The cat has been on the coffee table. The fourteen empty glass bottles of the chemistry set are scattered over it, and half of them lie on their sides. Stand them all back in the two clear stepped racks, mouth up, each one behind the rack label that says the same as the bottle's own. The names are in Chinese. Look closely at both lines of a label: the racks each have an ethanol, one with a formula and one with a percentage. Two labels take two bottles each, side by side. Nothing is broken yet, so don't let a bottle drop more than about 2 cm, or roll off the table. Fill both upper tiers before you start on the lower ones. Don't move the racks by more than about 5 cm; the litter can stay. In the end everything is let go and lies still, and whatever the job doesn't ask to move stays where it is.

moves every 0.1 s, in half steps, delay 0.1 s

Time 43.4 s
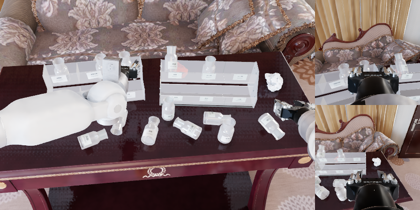C549 R590658389505553584600499494053e635638253 L484670437518537591598500480049e402613318

L598526405496544502500
L598524402496546502508
L596528401494546500508
L598524402497546500506
L597526404500546500500
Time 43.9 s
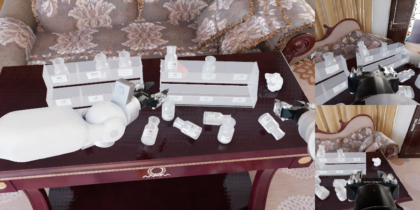C549 R590658389505553584600499494053e635638253 L510676412554540575581500441056e398613316

L598528402500548497500
L598528402500548497500
L597528409503548497500
L597526415502550494500
L570524450501538496500
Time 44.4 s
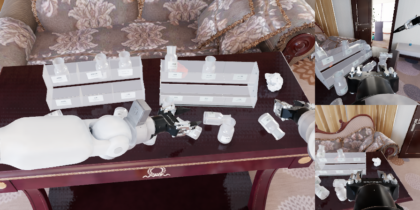C549 R590658389505553584600499494053e635638253 L537682387583536543546499411056e401616318

L548518481503524497500
L527510500501510498500
L516508503
L509502502
L504500501
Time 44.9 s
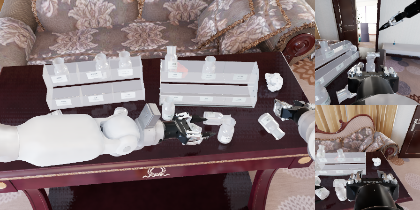C549 R590658389505553584600499494053e635638253 L544685384588535534536500407056e406619322

hold
hold
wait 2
L517506504
L532512509501502498500
L549520516
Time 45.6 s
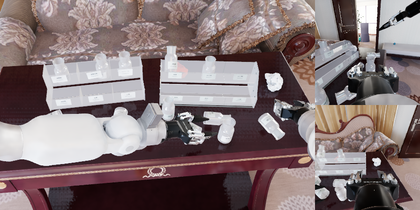C549 R590658389505553584600499494053e635638253 L547686385588534533536500407056e410620324

L557524526
L557522523
L548518523
L530512518
L516506512
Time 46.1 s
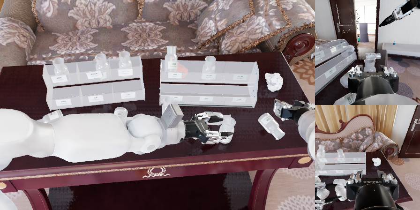C549 R590658389505553584600499494053e635638253 L560691389588534533535500406056e420625329

L506502508500498500460e502518501
L503500503500500500460e496516499
L500498500500500500460
L497500503500500500466
L497500503500500500466
